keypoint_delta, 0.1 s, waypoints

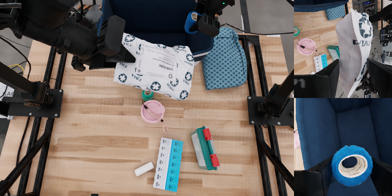R 151 502 429, -46 88 4, 13 2 99, 48. L -48 375 213, 77 64 -4, 63 -76 -17, 38. Camera 797, 0 95 32, 100 0 0

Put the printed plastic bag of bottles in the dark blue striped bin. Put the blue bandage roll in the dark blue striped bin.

R500500499507502544496499460 L514518554470533559514475545
